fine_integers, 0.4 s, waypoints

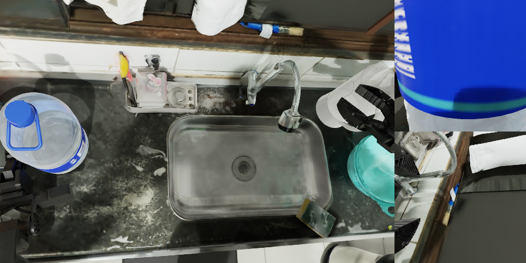R 530 -295 316, 78 50 -36, 53 -84 -1, 62. L 480 524 67, 94 17 -30, -30 -5 -95, 13. Camera 297 203 865, 25 -20 -95, -5 -98 19
53004,-29476,31636,-22653,-6455,-15421,6191,48023,52430,6719,-15257,12825,-9276,1330

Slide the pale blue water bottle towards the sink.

52584,-24695,34505,-21312,-6704,-16273,6790,49232,50338,6616,-14810,13580,-9860,1267
